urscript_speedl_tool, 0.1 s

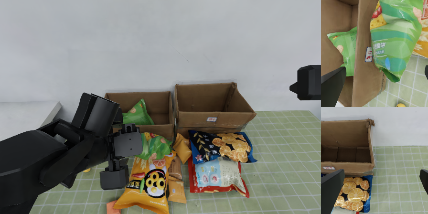R 348 206 277, 1 67 74, 100 -1 -1, 86. L -112 364 239, 16 77 62, 14 60 -78, 86. Camera 570, -1 68 73, 100 2 0

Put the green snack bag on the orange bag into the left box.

speedl(in_tool([0.000, 0.000, 0.000, 0.00, 0.00, 0.00]), a=5) # right
rq_move(1) # right
speedl(in_tool([0.019, 0.055, 0.021, -0.05, 0.03, 0.40]), a=5) # left
rq_move(0) # left
